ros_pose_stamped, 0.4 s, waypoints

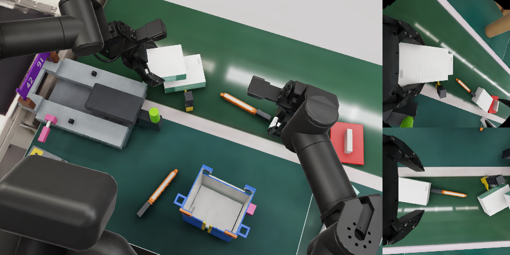R 551 -297 94, 18 15 -97, 98 -3 18, 108. L 574 67 84, 25 -42 -87, -87 -50 0, 98. Camera 51 -217 1200, 32 11 -94, 34 -94 0
right_pose: {position: {x: 0.5512, y: -0.2971, z: 0.0939}, orientation: {x: 0.706, y: 0.698, z: 0.120, w: 0.011}}
right_gripper: {position: 0.1080}
left_pose: {position: {x: 0.5739, y: 0.0665, z: 0.0841}, orientation: {x: 0.838, y: -0.484, z: 0.220, w: 0.124}}
left_gripper: {position: 0.0976}

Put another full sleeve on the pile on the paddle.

right_pose: {position: {x: 0.5655, y: -0.3350, z: 0.0593}, orientation: {x: 0.773, y: 0.634, z: 0.001, w: 0.002}}
left_pose: {position: {x: 0.5752, y: 0.0663, z: 0.0844}, orientation: {x: 0.838, y: -0.484, z: 0.221, w: 0.124}}
left_gripper: {position: 0.0933}
